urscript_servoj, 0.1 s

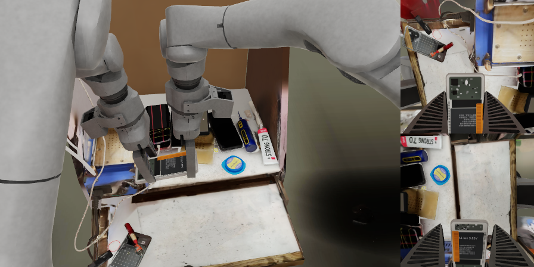R joints 36 5 -125 -73 -104 52 -52, 499 60 229, 1 2 -100, -100 -2 -1, 94. L joints -57 -14 -169 -101 70 21 45, 494 158 208, 0 -19 -98, 100 0 0, 69. Camera -64 49 906, 69 -2 -73, -5 -100 -2
servoj([0.6312, 0.0818, -2.1880, -1.2731, -1.8230, 0.9033, -0.9020]) # right
rq_move(55) # right
servoj([-0.9864, -0.2459, -2.9436, -1.7671, 1.2222, 0.3706, 0.7809]) # left
rq_move(108) # left

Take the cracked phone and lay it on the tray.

servoj([0.6241, 0.0927, -2.1866, -1.2600, -1.8208, 0.9043, -0.9088]) # right
rq_move(52) # right
rq_move(121) # left
